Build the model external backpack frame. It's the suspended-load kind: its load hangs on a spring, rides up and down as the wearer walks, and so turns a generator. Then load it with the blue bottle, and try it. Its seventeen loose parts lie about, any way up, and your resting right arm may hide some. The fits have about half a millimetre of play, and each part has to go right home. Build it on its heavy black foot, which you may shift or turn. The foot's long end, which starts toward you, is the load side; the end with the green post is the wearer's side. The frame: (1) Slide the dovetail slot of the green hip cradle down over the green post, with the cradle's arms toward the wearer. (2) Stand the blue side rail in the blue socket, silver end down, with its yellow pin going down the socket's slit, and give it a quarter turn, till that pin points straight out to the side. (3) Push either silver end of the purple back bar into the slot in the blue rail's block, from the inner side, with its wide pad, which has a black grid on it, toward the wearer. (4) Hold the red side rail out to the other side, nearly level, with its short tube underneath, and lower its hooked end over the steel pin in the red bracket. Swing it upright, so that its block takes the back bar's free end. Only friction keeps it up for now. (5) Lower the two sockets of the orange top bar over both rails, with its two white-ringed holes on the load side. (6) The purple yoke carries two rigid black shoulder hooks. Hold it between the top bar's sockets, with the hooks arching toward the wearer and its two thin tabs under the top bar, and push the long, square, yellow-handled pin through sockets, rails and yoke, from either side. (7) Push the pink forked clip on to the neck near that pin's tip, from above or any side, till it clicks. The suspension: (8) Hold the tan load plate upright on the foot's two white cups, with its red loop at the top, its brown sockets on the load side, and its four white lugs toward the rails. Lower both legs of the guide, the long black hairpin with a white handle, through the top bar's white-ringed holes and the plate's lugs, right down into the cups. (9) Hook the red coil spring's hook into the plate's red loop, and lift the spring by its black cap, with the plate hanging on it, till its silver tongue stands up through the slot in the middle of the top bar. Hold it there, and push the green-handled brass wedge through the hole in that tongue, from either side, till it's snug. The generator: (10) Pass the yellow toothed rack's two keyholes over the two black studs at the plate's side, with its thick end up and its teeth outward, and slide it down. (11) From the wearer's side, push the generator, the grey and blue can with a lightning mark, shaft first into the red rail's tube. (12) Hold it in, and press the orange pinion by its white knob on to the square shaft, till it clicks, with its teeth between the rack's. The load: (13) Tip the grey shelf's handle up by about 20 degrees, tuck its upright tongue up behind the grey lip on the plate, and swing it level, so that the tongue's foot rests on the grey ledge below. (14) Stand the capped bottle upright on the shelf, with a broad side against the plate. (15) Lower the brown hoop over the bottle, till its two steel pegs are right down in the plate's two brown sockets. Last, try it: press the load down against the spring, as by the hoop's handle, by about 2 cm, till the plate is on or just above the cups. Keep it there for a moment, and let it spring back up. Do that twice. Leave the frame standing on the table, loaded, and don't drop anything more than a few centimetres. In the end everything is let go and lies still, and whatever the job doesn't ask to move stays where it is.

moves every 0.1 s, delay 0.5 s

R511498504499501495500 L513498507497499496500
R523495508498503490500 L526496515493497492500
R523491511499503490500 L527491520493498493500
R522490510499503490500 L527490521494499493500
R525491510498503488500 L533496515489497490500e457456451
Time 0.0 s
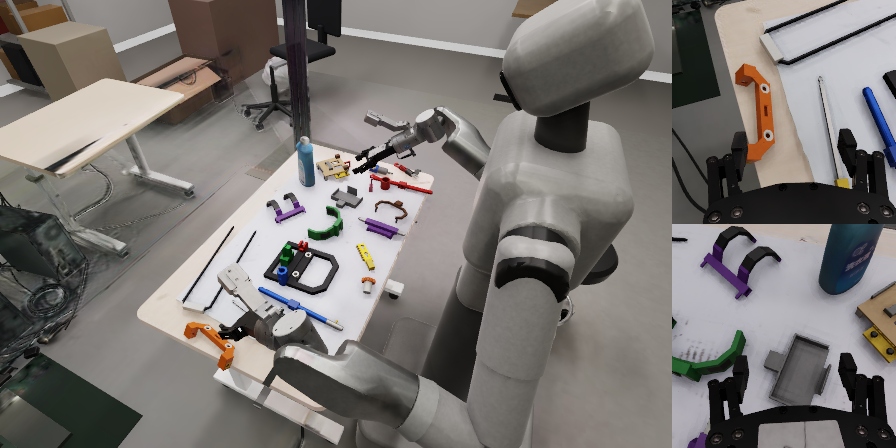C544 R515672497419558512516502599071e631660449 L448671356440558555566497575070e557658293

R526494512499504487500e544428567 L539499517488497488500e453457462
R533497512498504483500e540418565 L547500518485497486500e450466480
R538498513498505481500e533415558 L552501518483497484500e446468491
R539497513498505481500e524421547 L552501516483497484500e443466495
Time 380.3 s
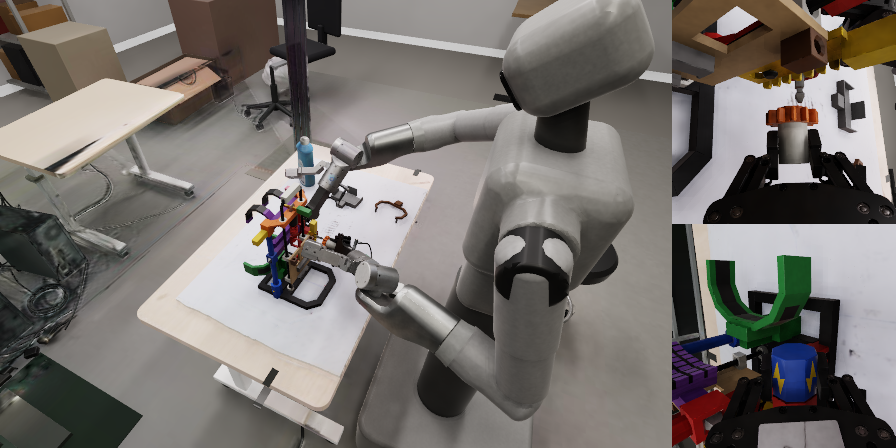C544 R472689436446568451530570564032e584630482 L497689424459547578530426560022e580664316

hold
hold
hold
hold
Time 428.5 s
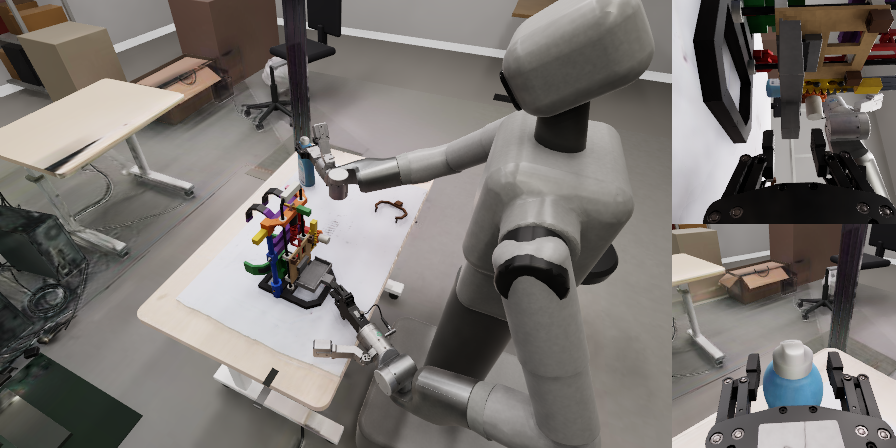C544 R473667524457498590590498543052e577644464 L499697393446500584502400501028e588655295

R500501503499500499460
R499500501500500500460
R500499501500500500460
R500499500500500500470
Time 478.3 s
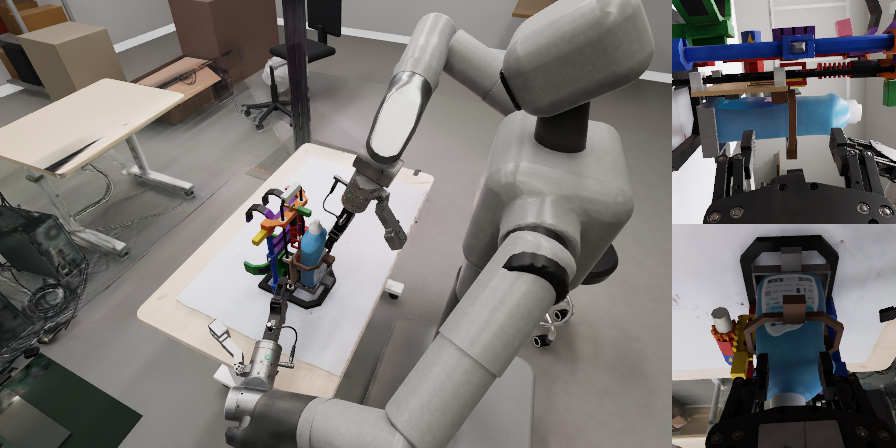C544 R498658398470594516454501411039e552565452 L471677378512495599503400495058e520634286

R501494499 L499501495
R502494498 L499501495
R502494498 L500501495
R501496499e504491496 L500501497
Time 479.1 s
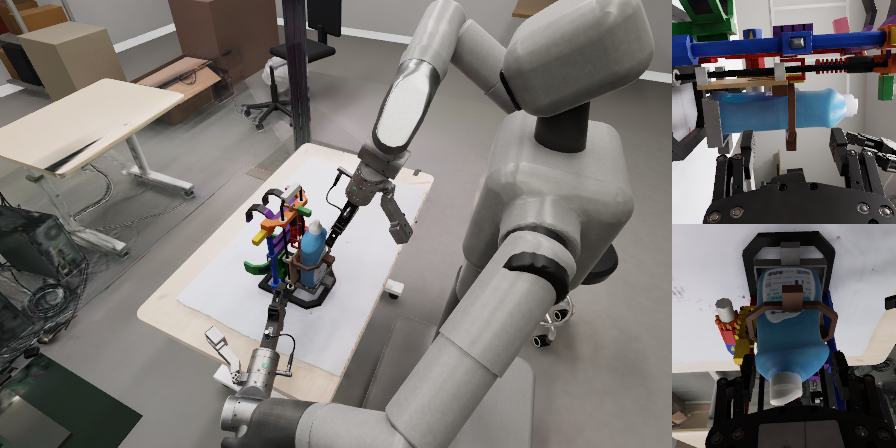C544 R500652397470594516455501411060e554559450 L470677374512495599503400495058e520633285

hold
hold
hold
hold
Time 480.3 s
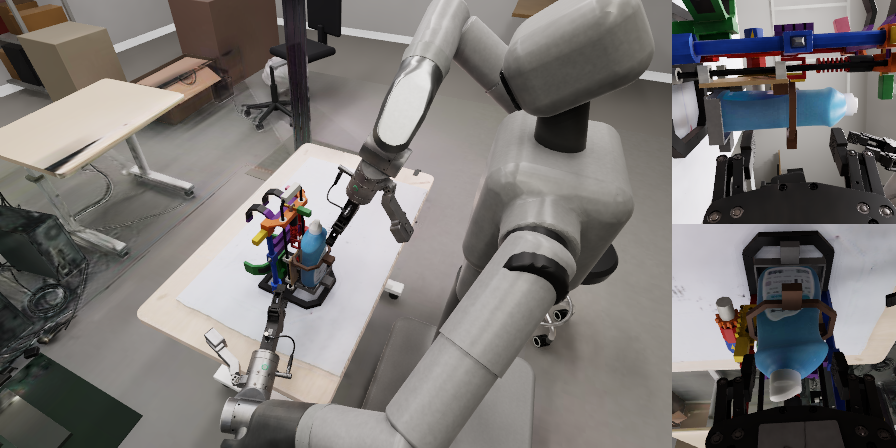C544 R500652396470594516455501411060e555557449 L470677374512496599503400495058e520633285

done
